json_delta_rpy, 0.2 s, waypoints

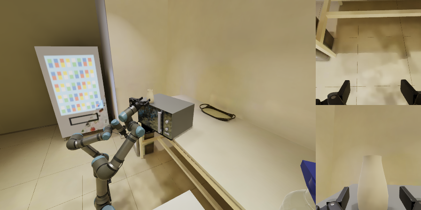R 497 45 666, 86 44 27, 45 -89 0, 88. L 367 344 68, 48 0 -88, 0 -100 0, 87. Camera 45 -1107 1091, 41 83 -37, 89 -45 0

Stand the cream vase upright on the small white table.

{"right": {"position": {"x": -0.1, "y": 0.0, "z": 0.1}, "rotation": {"roll": 0.1, "pitch": -0.1, "yaw": 0.1}}}
